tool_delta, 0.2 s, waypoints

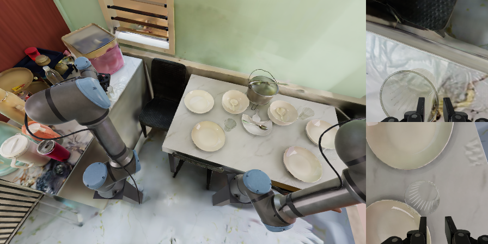R 988 822 326, -16 98 13, 78 21 -60, 25. L -532 884 786, -1 98 20, 4 20 -98, 25. Camera 1019, 2 85 52, 100 -3 0

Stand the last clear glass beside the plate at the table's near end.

R500500500500500500501 L500501516500500500500
